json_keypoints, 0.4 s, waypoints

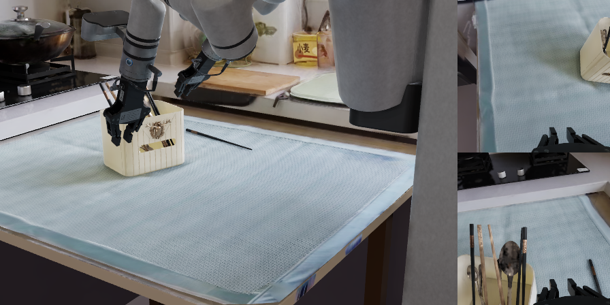R 505 -39 151, 67 -4 -75, -13 -99 -6, 20. L 370 327 153, 37 -8 -92, -20 -98 1, 20. Camera -435 1183 511, 52 -79 -32, -84 -55 -1
{"right": {"points": [425.3, -33.7, 240.9, 507.7, -19.0, 152.6, 502.5, -58.7, 150.2]}, "left": {"points": [325.1, 336.8, 264.2, 365.8, 307.4, 153.4, 373.9, 346.2, 153.2]}}

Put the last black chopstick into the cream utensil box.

{"right": {"points": [448.9, -140.9, 156.7, 502.7, -130.5, 48.0, 495.1, -170.1, 48.0]}, "left": {"points": [325.2, 336.6, 264.2, 365.7, 307.2, 153.3, 373.9, 346.3, 153.1]}}
